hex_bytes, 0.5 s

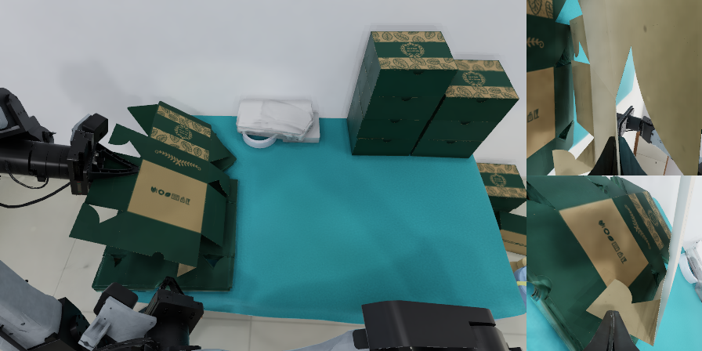R -167 524 136, -25 47 85, 52 -67 52, 0. L -249 462 321, 92 39 10, 38 -92 9, 2. Camera 623, -2 83 55, 100 3 0

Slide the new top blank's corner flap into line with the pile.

7BD7ACA4D81E8137FFFFF800800800800800800FFF
